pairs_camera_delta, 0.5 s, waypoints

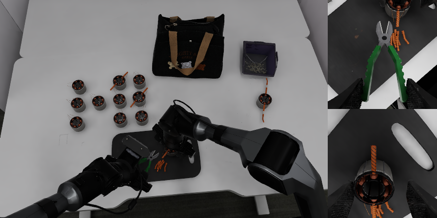R 30 123 886, 1 44 90, 78 55 -29, 62. L -77 180 798, 24 17 96, 81 51 -29, 48. Camera 897, -1 -44 -90

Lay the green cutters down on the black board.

R: position x=+57 y=-48 z=-11 rotation rx=-0.3 ry=-1.6 rz=-4.1 grip=+1 | L: position x=-11 y=-10 z=+19 rotation rx=+11.0 ry=+5.7 rz=-6.5 grip=-2
